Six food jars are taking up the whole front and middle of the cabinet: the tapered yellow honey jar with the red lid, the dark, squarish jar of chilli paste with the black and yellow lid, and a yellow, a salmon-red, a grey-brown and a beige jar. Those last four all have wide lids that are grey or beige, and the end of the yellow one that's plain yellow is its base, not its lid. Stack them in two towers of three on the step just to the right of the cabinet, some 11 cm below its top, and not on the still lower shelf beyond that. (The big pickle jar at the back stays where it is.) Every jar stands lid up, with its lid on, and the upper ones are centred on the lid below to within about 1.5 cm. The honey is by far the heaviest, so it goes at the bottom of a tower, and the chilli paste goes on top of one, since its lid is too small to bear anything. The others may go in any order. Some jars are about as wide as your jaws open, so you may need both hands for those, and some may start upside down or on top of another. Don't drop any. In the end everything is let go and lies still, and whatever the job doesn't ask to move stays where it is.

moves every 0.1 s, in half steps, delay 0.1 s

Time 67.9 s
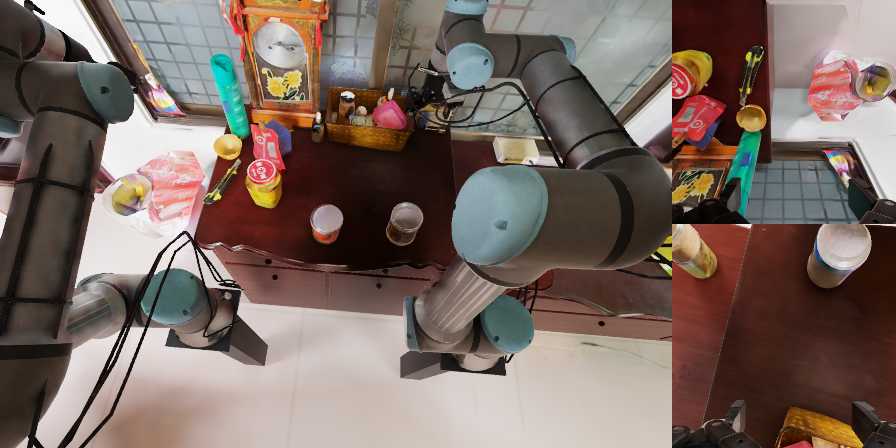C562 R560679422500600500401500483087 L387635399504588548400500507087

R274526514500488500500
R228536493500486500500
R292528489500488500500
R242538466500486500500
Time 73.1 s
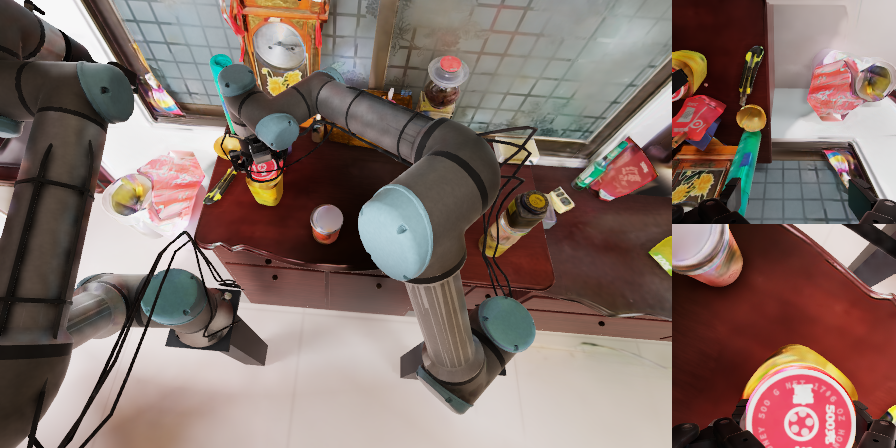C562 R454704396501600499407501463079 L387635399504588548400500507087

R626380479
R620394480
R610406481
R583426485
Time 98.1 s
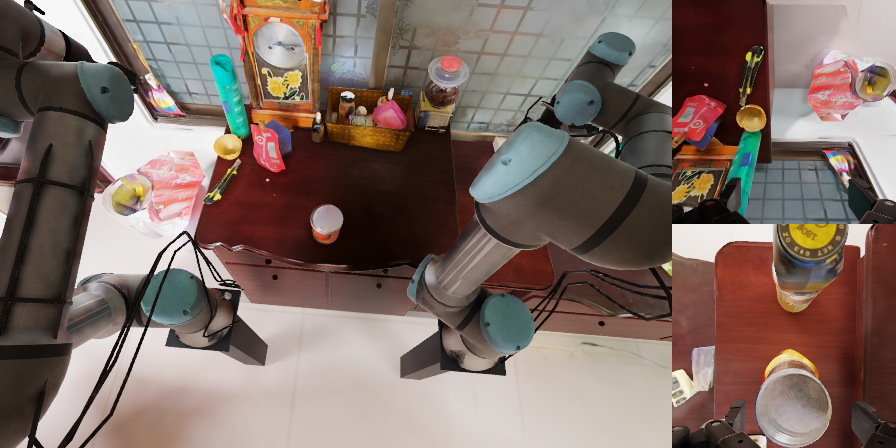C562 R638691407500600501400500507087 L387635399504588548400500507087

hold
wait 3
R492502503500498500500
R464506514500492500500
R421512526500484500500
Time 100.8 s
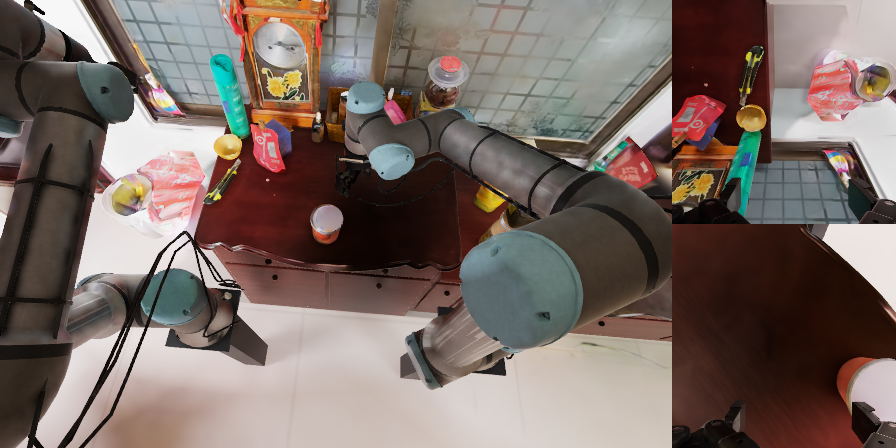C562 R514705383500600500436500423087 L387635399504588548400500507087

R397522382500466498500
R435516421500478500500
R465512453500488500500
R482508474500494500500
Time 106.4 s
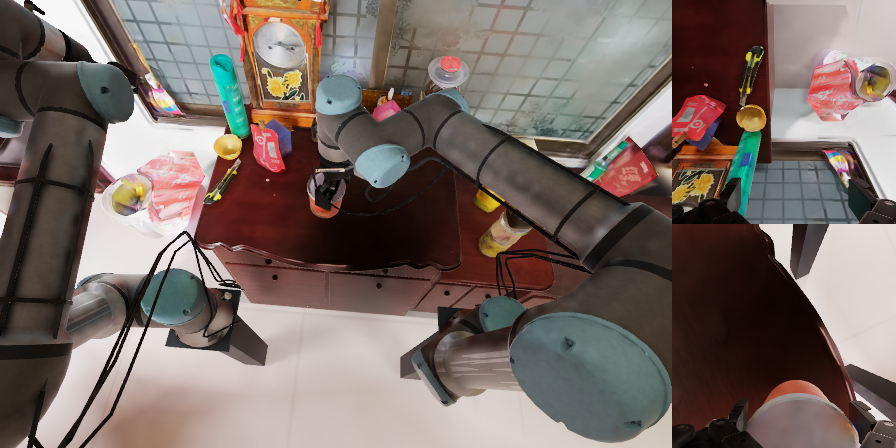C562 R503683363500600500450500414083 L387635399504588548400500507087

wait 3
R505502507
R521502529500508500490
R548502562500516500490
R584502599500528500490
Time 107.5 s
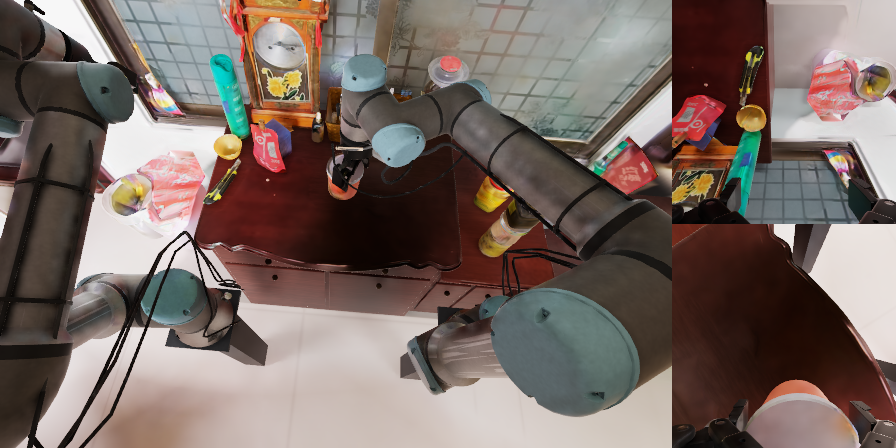C562 R517683379500600500437500422083 L387635399504588548400500507087

R709504640500554500490
R743506633500560500490
R700504603500548500490
R740504601500556500490
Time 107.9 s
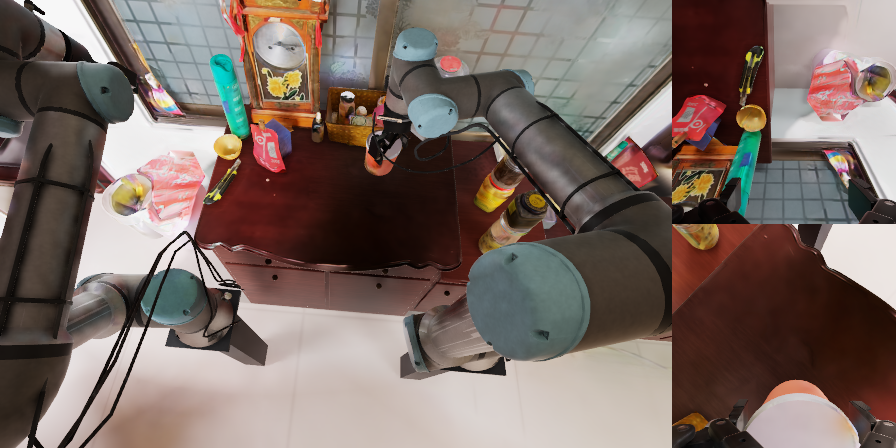C562 R542683397500600500421500439083 L387635399504588548400500507087

R774506588500562500490
R724504565500550500490
R759506554500556500490
R778506535500560500490
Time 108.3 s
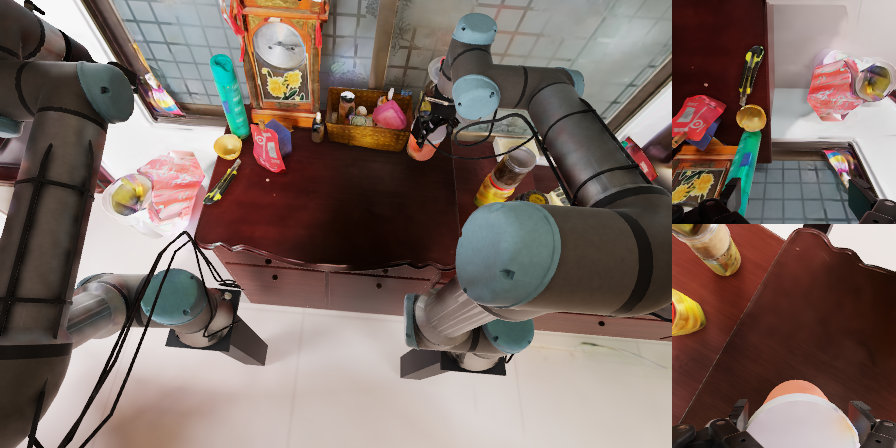C562 R574683409500600500408500461083 L387635399504588548400500507087

R724506523500548500490
R744506506498552500490
R745506489498552500490
R751504474498552500490
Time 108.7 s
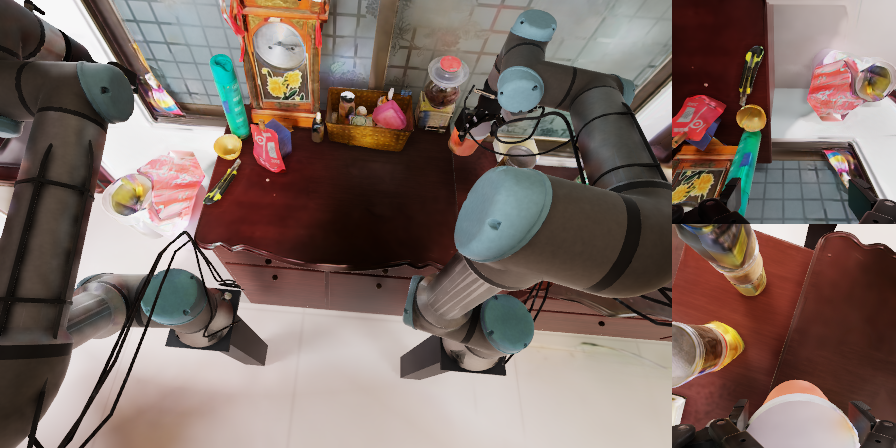C562 R600684411500600500402500480082 L387635399504588548400500507087

R739504462500550500490
R706504457500542500490
R654504463500532500490
R601504473500522500490
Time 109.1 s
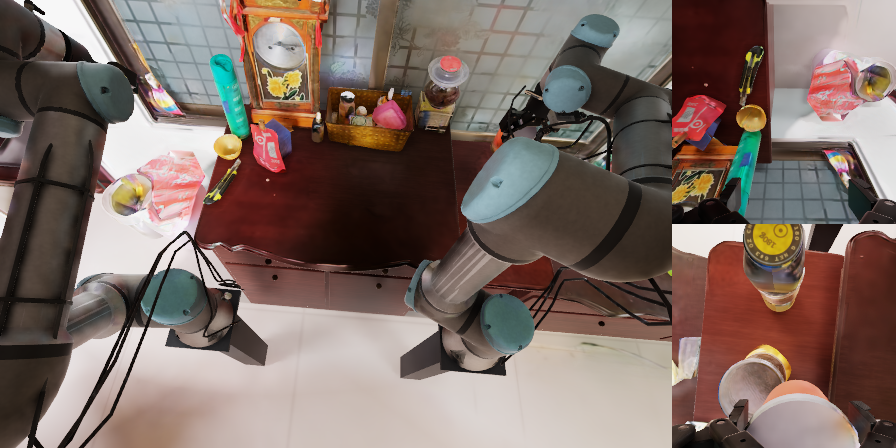C562 R628684408500600500400500500082 L387635399504588548400500507087

R558504483500512500490
R531504491500506500490
R516502496
R508502499
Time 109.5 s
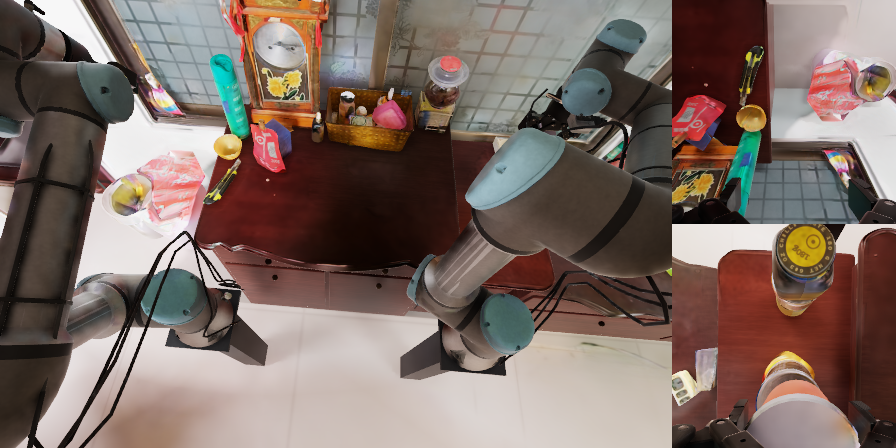C562 R637684405500600500400500507082 L387635399504588548400500507087

R504504499
R502504500
R502502500
hold
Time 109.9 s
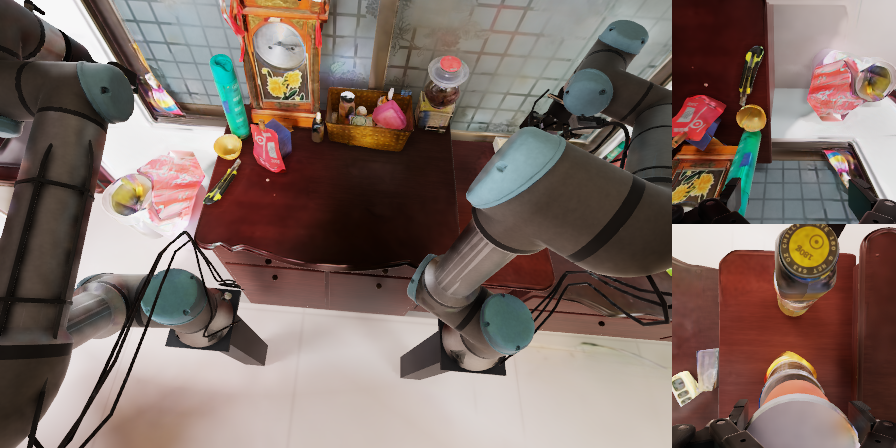C562 R638684405500600500400500507082 L387635399504588548400500507087

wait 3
R498502500
R498504500
R498506500
R500508500
R500508502
R500508502
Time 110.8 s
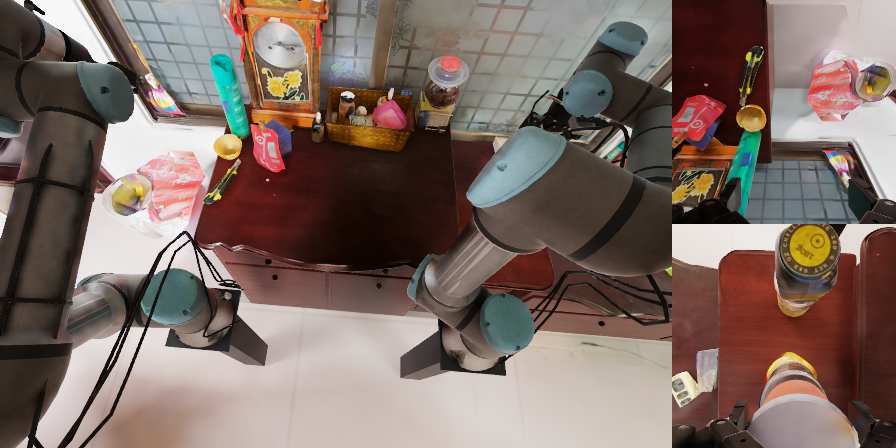C562 R638685405500600500400500507082 L387635399504588548400500507087

R500508502
R500508500
R498508500
R498508500
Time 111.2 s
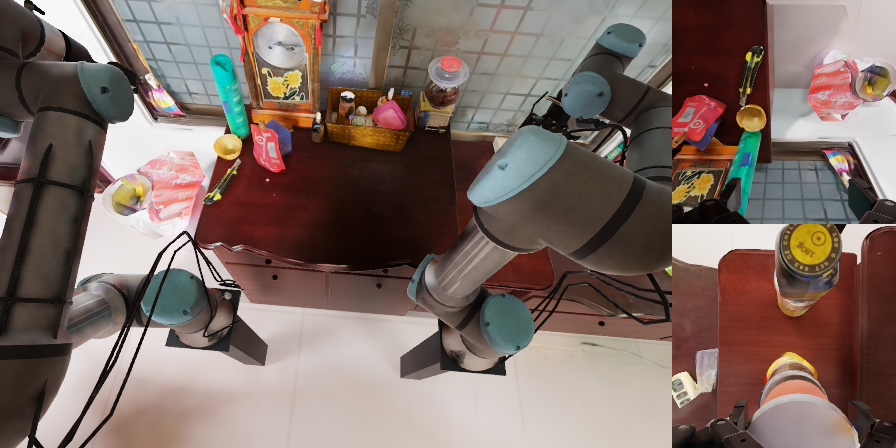C562 R638686405500600500400500507082 L387635399504588548400500507087

R500508500
R500508500
R500508502
R500508502
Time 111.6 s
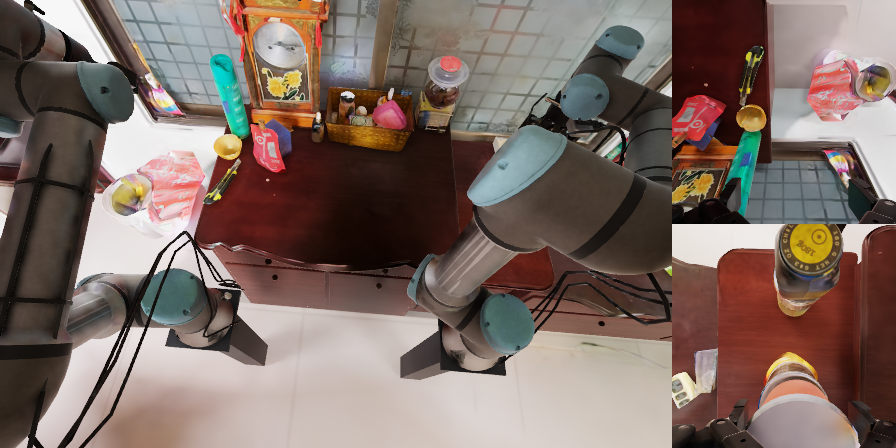C562 R638687405500600500400500507082 L387635399504588548400500507087

R500508502
R500508500
R500500500
hold
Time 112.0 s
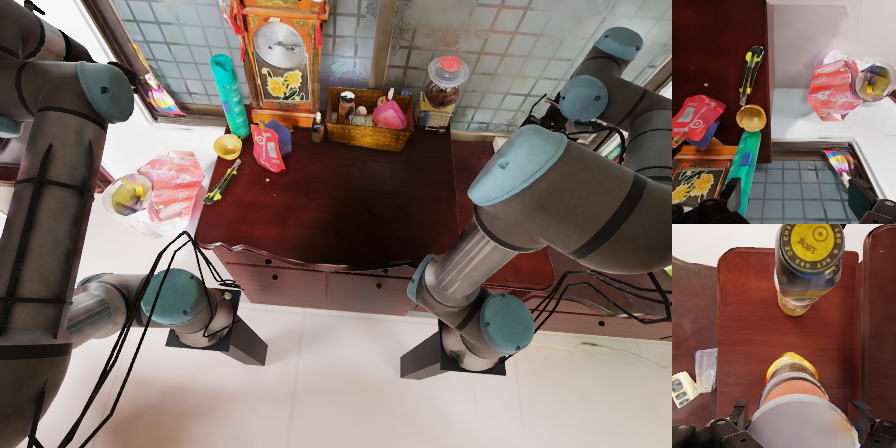C562 R638688405500600500400500507082 L387635399504588548400500507087

hold
R500496498
R500494498
R500492500
R500492500
R500492500
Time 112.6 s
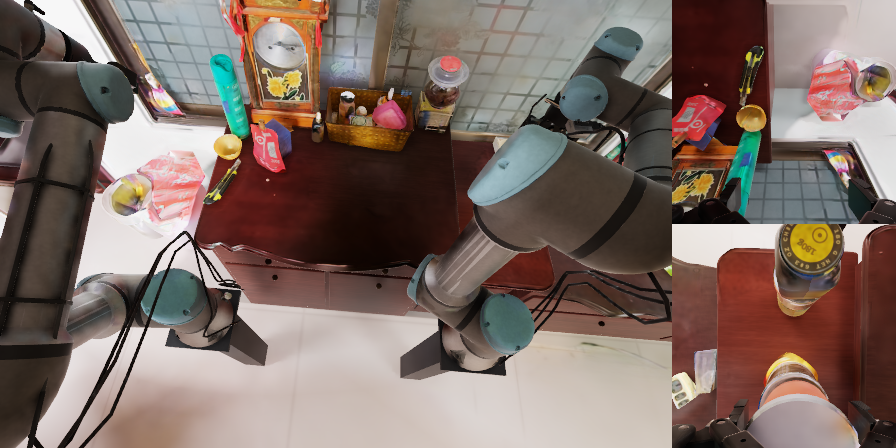C562 R638687405500600500400500507082 L387635399504588548400500507087

R500494500
R500494500502500500514
R500494500502500500505
R500494500502500500505
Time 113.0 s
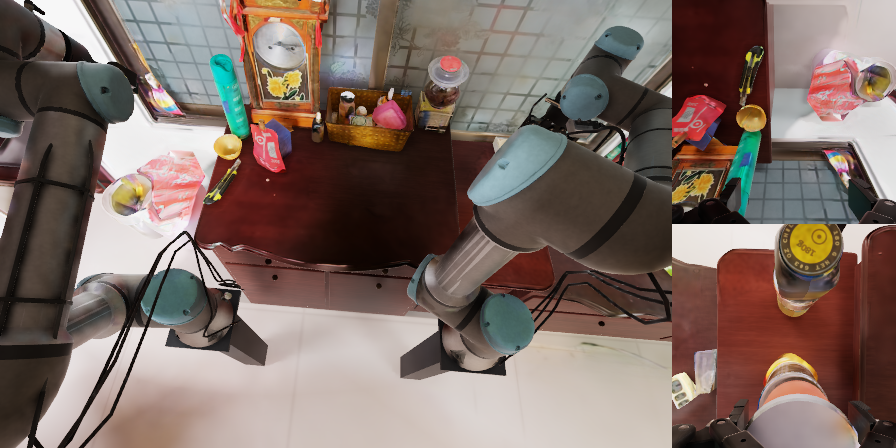C562 R638687405500600500400500507082 L387635399504588548400500507087

R500496502500500500505
R500474500500500500505
R500452500
R500418500
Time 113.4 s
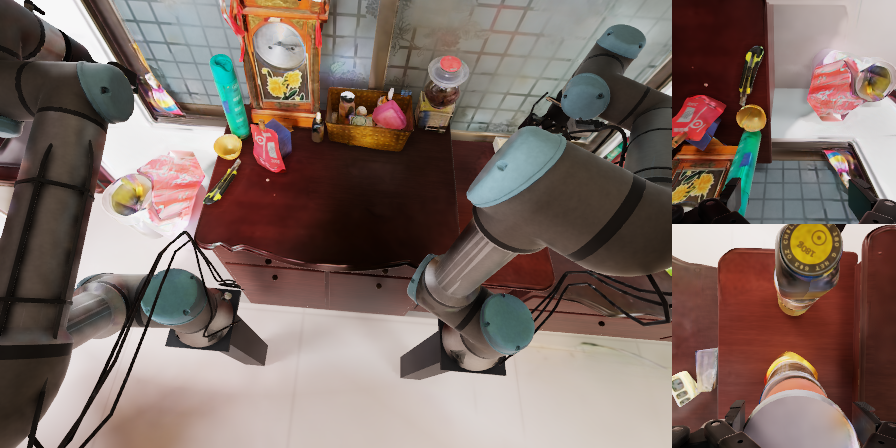C562 R638685405500600500400500507087 L387635399504588548400500507087

R500392500
R498372500
R498360498
R498354498
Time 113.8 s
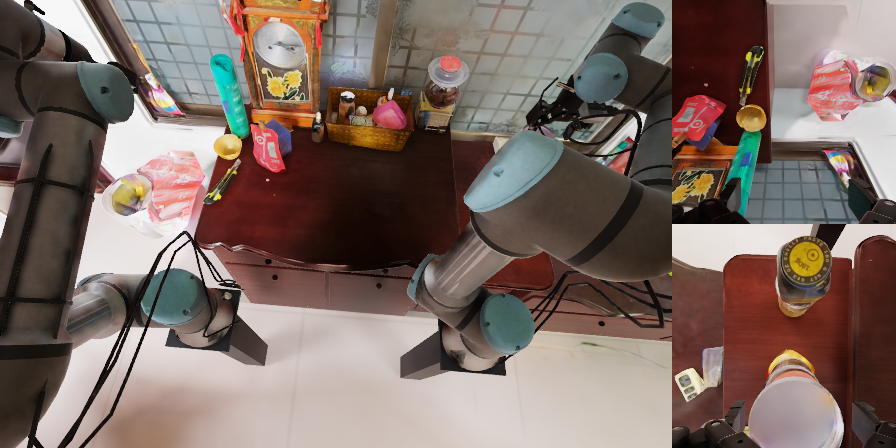C562 R638674405500600501400500507087 L387635399504588548400500507087

R498352498
R498380498
R498408498
R498442498
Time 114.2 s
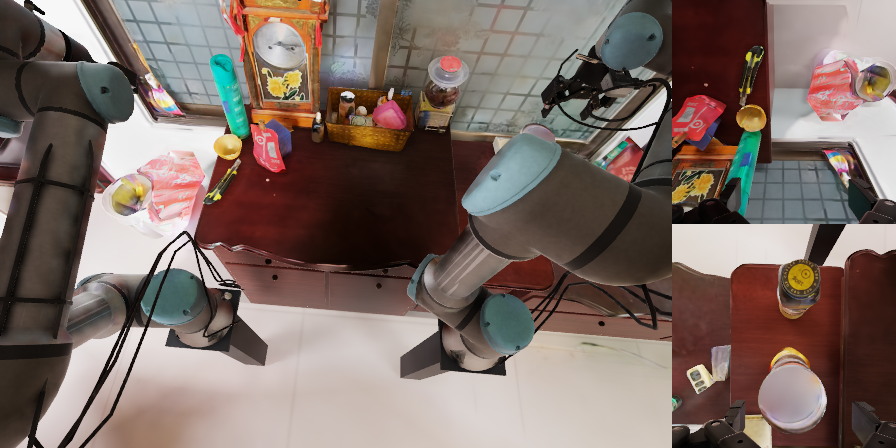C562 R638655405500600501400500507087 L387635399504588548400500507087

R498468498
R500484498
R500494500
hold
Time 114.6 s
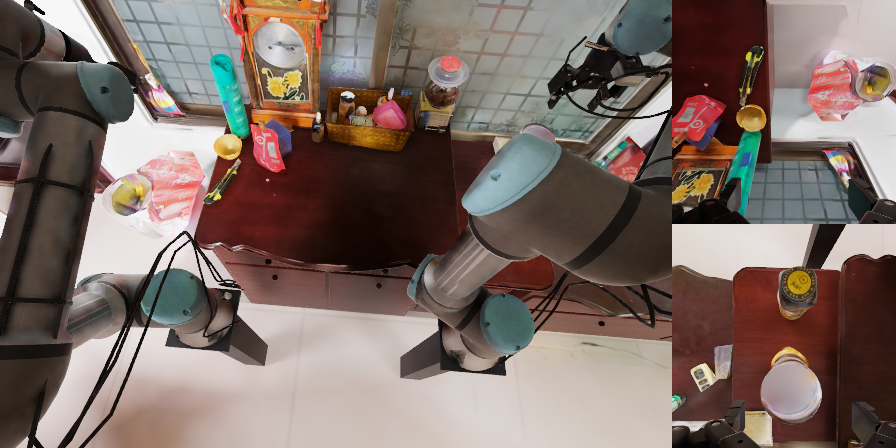C562 R638651405500600501400500507087 L387635399504588548400500507087

hold
hold
hold
hold
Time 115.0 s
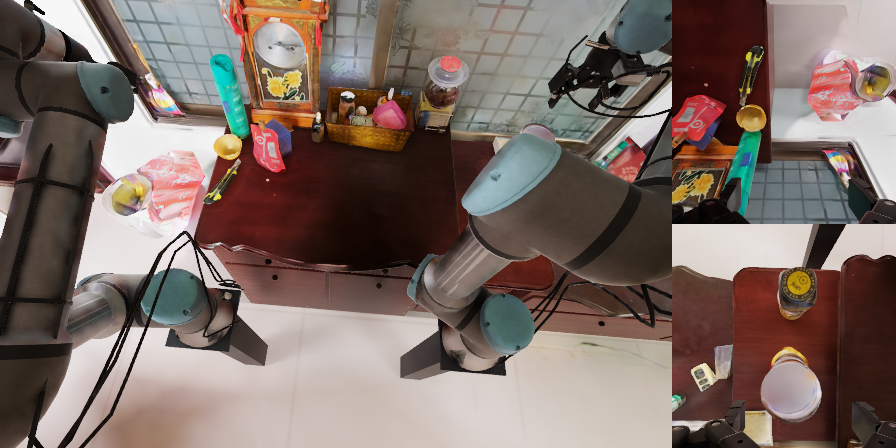C562 R638651405500600501400500507087 L387635399504588548400500507087

hold
hold
hold
hold
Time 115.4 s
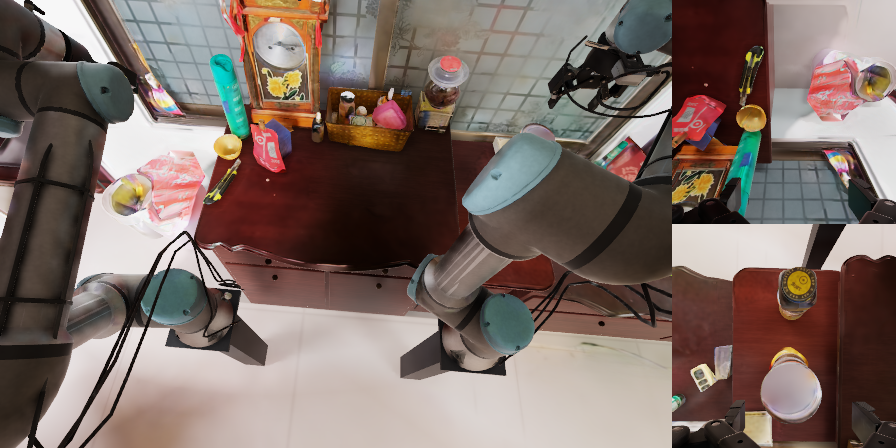C562 R638651405500600500400500507087 L387635399504588548400500507087

hold
hold
hold
hold
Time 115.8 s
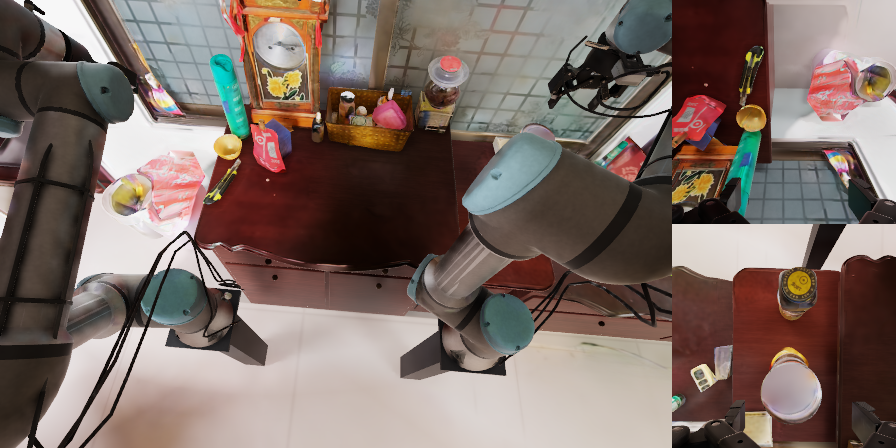C562 R638651405500600500400500507087 L387635399504588548400500507087

hold
hold
hold
hold
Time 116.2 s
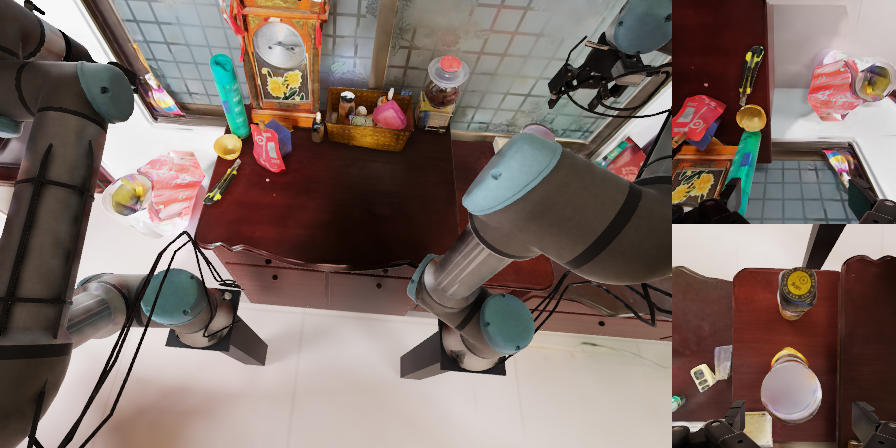C562 R638651405500600500400500507087 L387635399504588548400500507087

done
